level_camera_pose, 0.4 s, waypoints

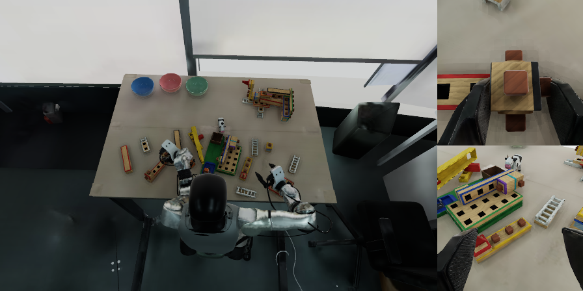R 226 1009 428, -52 30 80, 84 0 54, 74. L -243 1111 545, -66 69 32, 53 12 84, 43. Camera 1139, 2 88 48, 100 -2 0
R556752357448530580584500554074 L439778386434569532553512584043

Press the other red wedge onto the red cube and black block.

R556752357448530580584501554076 L440778386435569531553513584065
